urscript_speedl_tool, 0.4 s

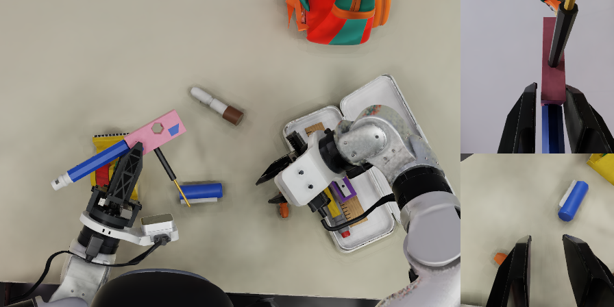R 54 854 200, -71 65 -27, -56 -29 77, 23. L -116 786 235, 39 -31 86, -18 89 41, 17. Camera 913, 0 96 28, 100 0 0

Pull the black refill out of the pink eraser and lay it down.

speedl(in_tool([0.038, 0.015, 0.022, -0.79, 0.67, 0.78]), a=5) # right
rq_move(180) # right
speedl(in_tool([0.000, -0.001, 0.001, 0.00, -0.01, 0.00]), a=5) # left
rq_move(255) # left
